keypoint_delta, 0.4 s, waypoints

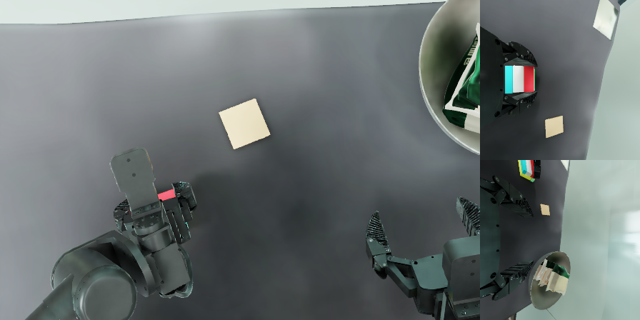R 234 1005 127, -13 58 80, 98 -2 18, 105. L -134 1166 155, -14 90 42, 94 -1 33, 67. Camera 1215, 0 98 18, 100 0 0

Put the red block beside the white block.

L501500500509500504487499497
